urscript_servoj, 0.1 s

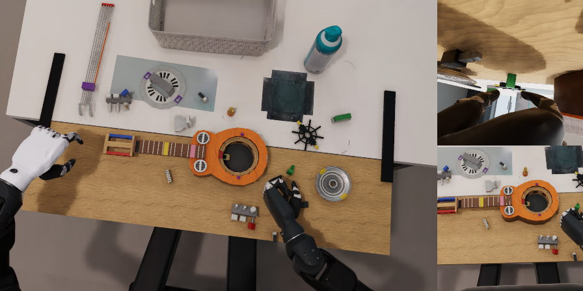R joints -29 -50 59 -20 -117 -5 23, 435 -196 36, 77 -33 -54, 31 94 -14, 29, tips -16 92 168, -16 145 178, -33 104 137, -39 104 115, -53 104 115. L joints -20 46 11 -22 30 2 -56, 411 315 168, 4 -53 -85, 92 -32 24, 41, tips 42 103 149, 42 168 146, 50 116 106, 63 116 91, 86 113 82. Camera 297 -33 1038, 20 3 -98, 14 -99 0
servoj([-0.5095, -0.8765, 1.0258, -0.3493, -2.0419, -0.0871, 0.3936]) # right
rq_move(144) # right
set_thumb([-0.016, 0.092, 0.168]) # right
set_index([-0.016, 0.145, 0.178]) # right
set_middle([-0.033, 0.104, 0.137]) # right
set_ring([-0.039, 0.104, 0.115]) # right
set_little([-0.053, 0.104, 0.115]) # right
servoj([-0.3490, 0.7961, 0.1878, -0.3802, 0.5231, 0.0414, -0.9730]) # left
rq_move(82) # left
set_thumb([0.042, 0.103, 0.149]) # left
set_index([0.042, 0.168, 0.146]) # left
set_middle([0.050, 0.116, 0.106]) # left
set_ring([0.063, 0.116, 0.091]) # left
set_little([0.086, 0.113, 0.082]) # left

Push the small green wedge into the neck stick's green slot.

servoj([-0.5277, -0.8824, 1.0746, -0.3265, -2.0599, -0.0644, 0.3867]) # right
rq_move(152) # right
set_index([-0.016, 0.146, 0.178]) # right
servoj([-0.3307, 0.8552, 0.1689, -0.3677, 0.4783, 0.0368, -0.9151]) # left
rq_move(62) # left
set_thumb([0.042, 0.104, 0.149]) # left
